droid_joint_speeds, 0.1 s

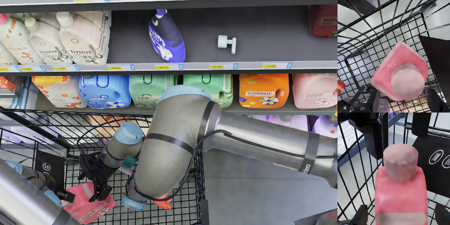R joints -34 -182 -69 16 127 -37, 398 328 -481, -24 73 -64, 96 27 -6, 87. L joints -55 -149 -133 7 84 -110, 383 388 -417, -3 -11 -99, 57 82 -11, 66. Camera 4 -7 860, 40 -1 -92, -27 -96 -10

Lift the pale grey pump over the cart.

[-0.19, 0.41, -0.69, 0.12, 0.15, 0.19, 0.00, -0.29, 0.49, -0.14, -0.28, -0.03, 0.35, 0.24]
